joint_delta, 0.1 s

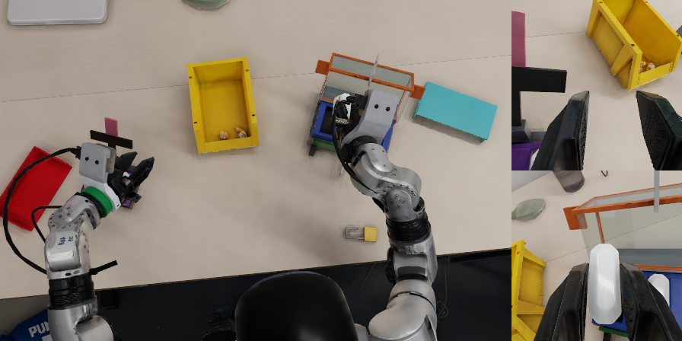R joints -42 -30 -7 -14 86 49 -61, 391 -181 146, 88 -5 -48, -24 -90 -35, 22. L joints -38 58 -2 10 -55 47 -36, 369 186 115, 66 -61 -45, -53 -79 30, 33. Camera 92 33 930, 26 -5 -96, -18 -98 0

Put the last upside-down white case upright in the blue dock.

R454519547550470507421478 L549534510466531479527501
